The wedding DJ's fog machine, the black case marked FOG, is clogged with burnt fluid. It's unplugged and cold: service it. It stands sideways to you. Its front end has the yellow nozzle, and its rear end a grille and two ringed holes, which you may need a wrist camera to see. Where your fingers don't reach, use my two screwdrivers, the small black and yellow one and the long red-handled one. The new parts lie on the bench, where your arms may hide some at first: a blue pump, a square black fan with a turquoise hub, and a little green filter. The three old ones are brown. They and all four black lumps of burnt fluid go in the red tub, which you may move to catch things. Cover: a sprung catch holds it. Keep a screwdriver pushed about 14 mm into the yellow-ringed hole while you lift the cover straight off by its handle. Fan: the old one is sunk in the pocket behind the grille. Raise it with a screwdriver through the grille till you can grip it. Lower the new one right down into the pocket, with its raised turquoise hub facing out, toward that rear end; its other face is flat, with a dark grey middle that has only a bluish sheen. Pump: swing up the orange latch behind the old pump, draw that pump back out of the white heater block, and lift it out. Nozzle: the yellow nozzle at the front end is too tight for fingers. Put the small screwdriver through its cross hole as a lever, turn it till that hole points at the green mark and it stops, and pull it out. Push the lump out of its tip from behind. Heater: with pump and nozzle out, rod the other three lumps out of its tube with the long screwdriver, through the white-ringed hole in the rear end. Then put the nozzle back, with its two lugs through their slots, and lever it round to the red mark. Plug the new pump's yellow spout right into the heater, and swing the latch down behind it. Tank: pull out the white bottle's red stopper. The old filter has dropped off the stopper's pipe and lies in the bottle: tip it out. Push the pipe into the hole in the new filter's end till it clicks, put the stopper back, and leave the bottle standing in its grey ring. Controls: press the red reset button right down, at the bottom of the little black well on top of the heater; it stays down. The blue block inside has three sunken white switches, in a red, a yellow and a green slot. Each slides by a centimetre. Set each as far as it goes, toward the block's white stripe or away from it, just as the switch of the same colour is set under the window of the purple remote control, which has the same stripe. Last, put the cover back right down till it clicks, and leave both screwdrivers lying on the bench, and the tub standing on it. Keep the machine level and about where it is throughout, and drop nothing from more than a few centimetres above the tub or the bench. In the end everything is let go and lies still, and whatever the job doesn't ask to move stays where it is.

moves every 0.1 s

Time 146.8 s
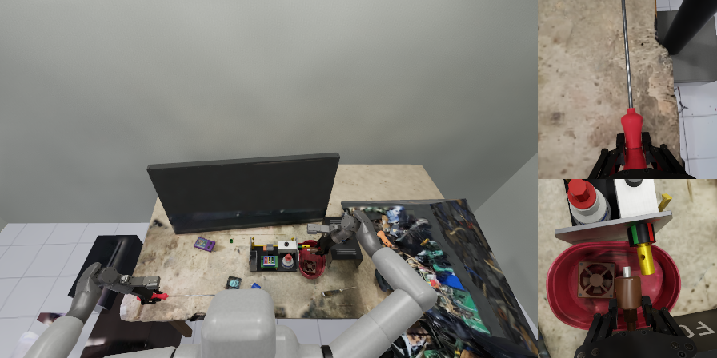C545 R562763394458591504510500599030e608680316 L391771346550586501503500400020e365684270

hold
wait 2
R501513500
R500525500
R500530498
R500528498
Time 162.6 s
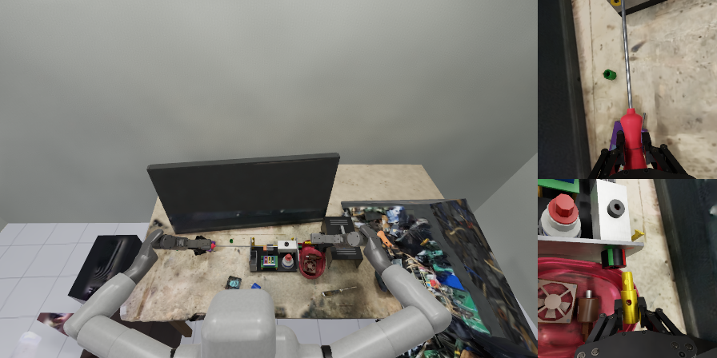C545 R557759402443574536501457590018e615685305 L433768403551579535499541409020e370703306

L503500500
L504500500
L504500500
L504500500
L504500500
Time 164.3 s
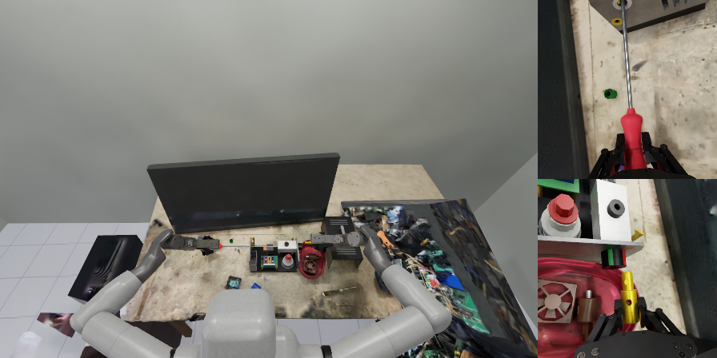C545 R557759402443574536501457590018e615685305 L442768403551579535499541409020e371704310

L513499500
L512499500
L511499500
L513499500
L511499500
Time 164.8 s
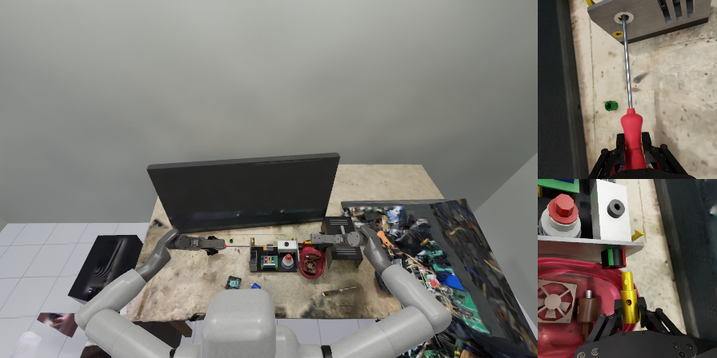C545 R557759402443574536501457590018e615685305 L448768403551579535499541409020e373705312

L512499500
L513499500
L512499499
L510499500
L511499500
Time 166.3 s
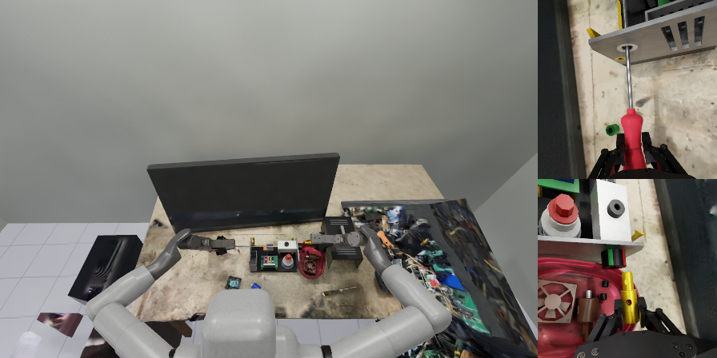C545 R557759402443574536501457590018e615685305 L458769404549580535500541409020e376707318

L514496498
L515495497500502498490
L516495497500503498490
L518494497500503497490
L519494496500503497490
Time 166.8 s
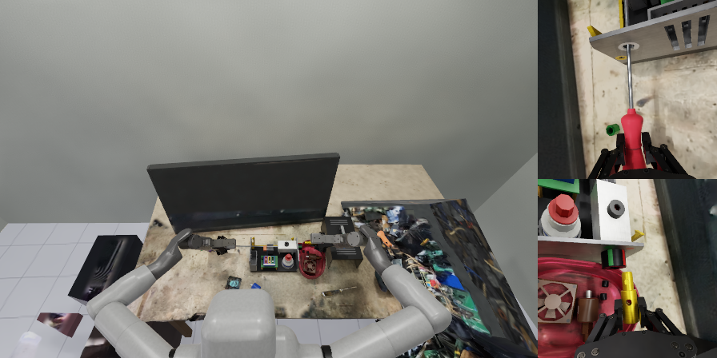C545 R557759402443574536501457590018e615685305 L458770404548580535500540408020e377707318

L520494496501503497490
L522494495501504497490
L523494495500504497490
L523494494500504497490
L523494494500504497490
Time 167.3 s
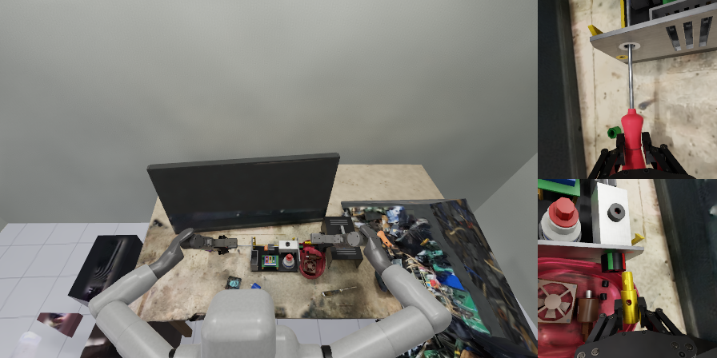C545 R557759402443574536501457590018e615685305 L459770405548580536501540409020e377707319

L521494493500504497490
L520494493500504497490
L520494493500505497490
L520494493500505497490
L520494493500505497490
L520494493500504496490
L520494493500504496490
L520494493500505497490
L519494493500505497490
L519494493500505497490
L519494492500504497490
L519494492500504497490
L520494493500505496490
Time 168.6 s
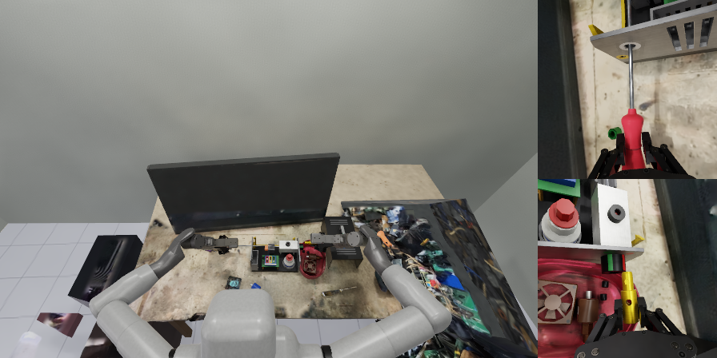C545 R557759402443574536501457590018e615685305 L460770405547580536501540409021e378707320

L500500500500500500490
hold
L497499499
L497499499
L498499500
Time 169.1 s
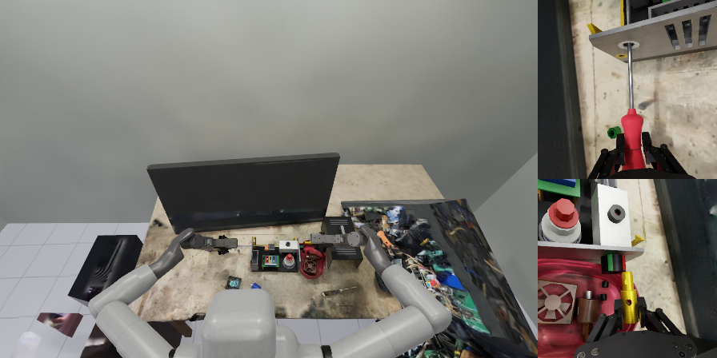C545 R557759402443574536501457590018e615685305 L459770405548580536501540409021e377707319

hold
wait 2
L497497499500502498490
L495495499500505497490
L494495500500504498490
L495496501
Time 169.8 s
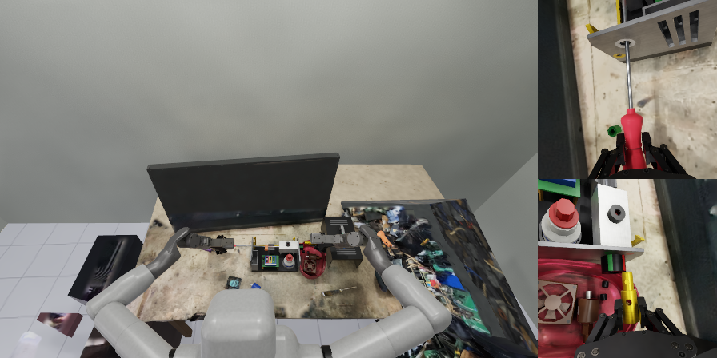C545 R557759402443574536501457590018e615685305 L458769405551579533498540408020e376707318

L496497500500501499490
L496497500
L496498500
L496499501
L496499501
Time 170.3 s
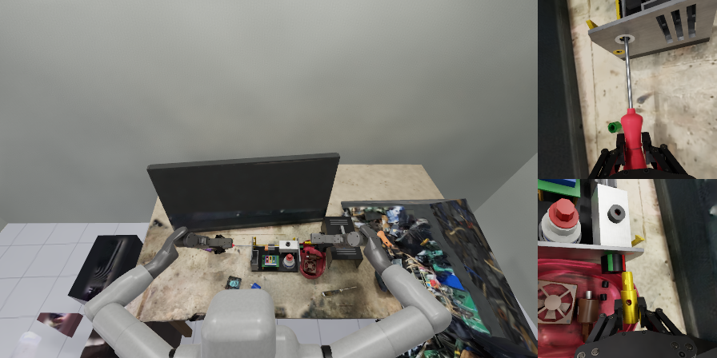C545 R557759402443574536501457590018e615685305 L456768405552579533497540408020e376706317

L496499501
L497499500
L498499500
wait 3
L503499500
L506499500
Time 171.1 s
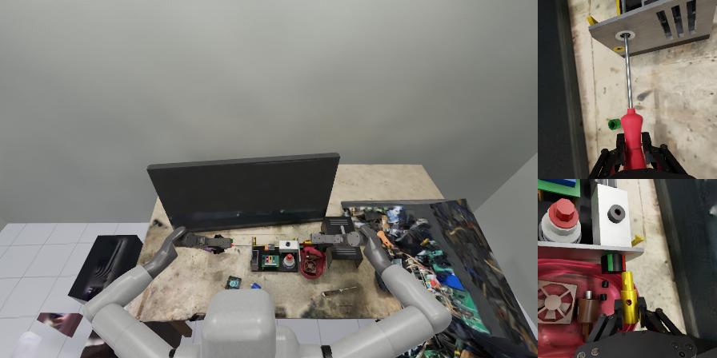C545 R557759402443574536501457590018e615685305 L455768405552579533497540408020e376706317

L507499500
L506499500
L506499500
L506499501
L505499501
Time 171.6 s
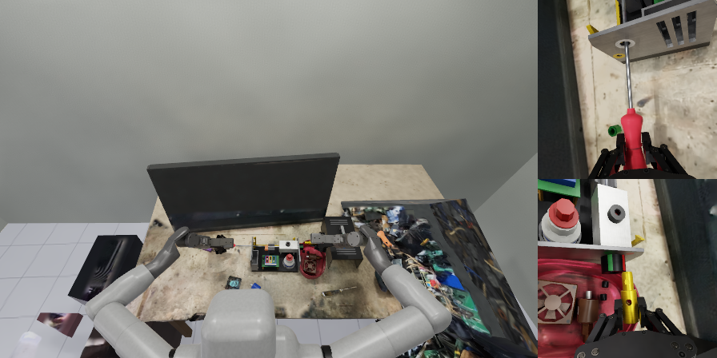C545 R557759402443574536501457590018e615685305 L458768404552579533497540408020e376706318

L505498501
L505498501
L506498501
L506499500
L504499500
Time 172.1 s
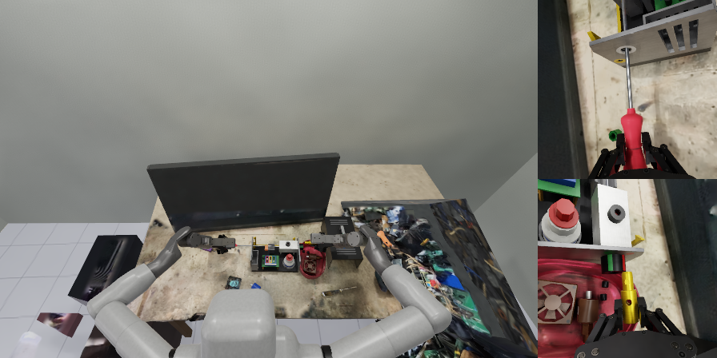C545 R557759402443574536501457590018e615685305 L460768404552579533497540408020e377707319

L504499500
L506499501
L507498501
L509498500
L508497500
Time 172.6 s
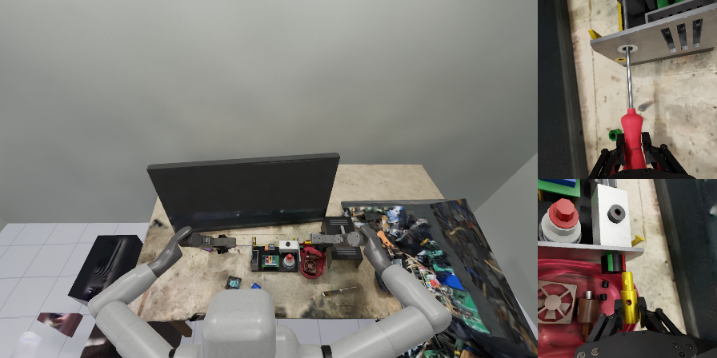C545 R557759402443574536501457590018e615685305 L460768405551579533498540408020e377707319

L508497499
L508497499
L508497499
L508497499
L508497499
L508497499
L508497499
L508497499
L508497498
L508497498
L508497499
L508497499
L508497498
R502504500 L505497498
R504507500 L503497499
R505507500 L503497499
R503508500 L501498499
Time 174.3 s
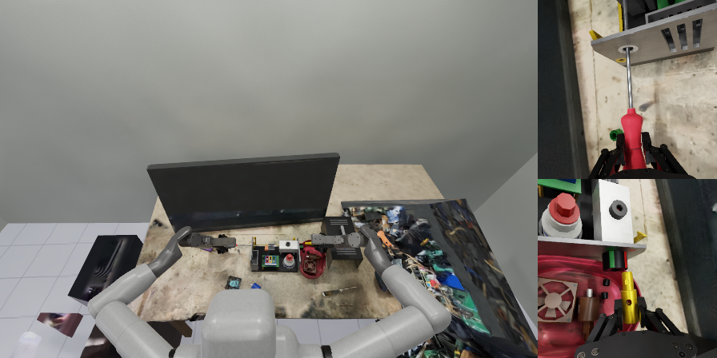C545 R558761402443574536502457590018e615685305 L460768405552579533498540408020e377707319

R502508500 L499498499
R501509499500501499490 L498499499
R501506499 L498499500
R500506498 L497499500
R501507499 L497499500
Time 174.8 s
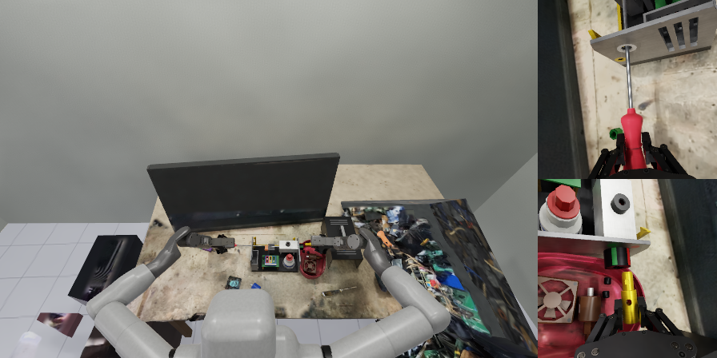C545 R558763402444574537502456590018e615686305 L459768405552579533497540408020e377706318

R501507498 L497500500
R501506499 L497500500
R501505500 L497500500
R501505500500501499490
R501506500
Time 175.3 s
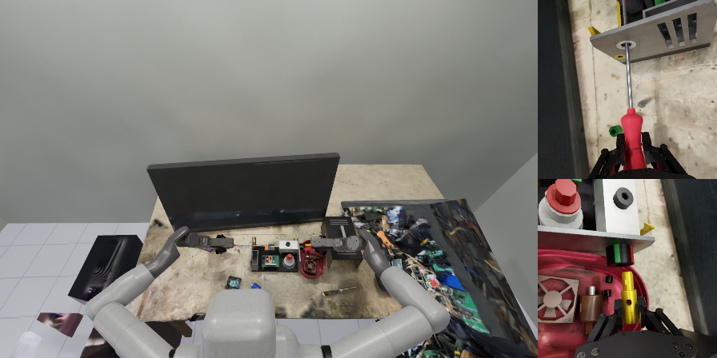C545 R559765402444574538503456590018e615686305 L458768405552579533497540409020e376706318

R500506498
R500506498
R500506498
R498505499
R496503499
